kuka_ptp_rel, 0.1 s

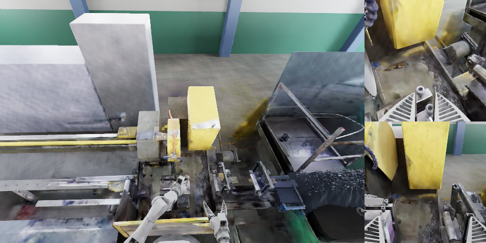R joints -128 3 9 -163 6 -17 6, 334 -260 534, 92 0 -38, 0 -100 -1, 119. L joints 43 9 34 -119 -29 65 24, 553 -90 420, 70 -38 -61, -48 -88 0, 25. Camera -42 -15 1678, 70 -4 -71, -4 -100 2

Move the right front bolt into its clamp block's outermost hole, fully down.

L: PTP_REL {A1 2.48, A2 0.84, A3 -0.78, A4 -3.31, A5 0.02, A6 0.17, A7 1.01}
L: GRIP(27.7)
